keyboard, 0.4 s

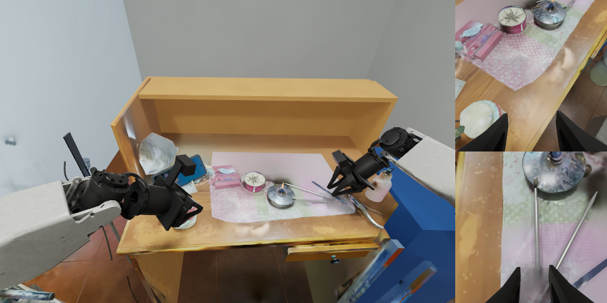R 324 510 472, -60 80 -4, -6 0 100, 26. L -81 422 345, 58 67 47, 63 0 -77, 43. Base. Camera 577, 0 61 79, 100 0 0

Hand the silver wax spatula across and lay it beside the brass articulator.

R> d2 f1 w3 x1 L> d7 f7 s3 k1 e1
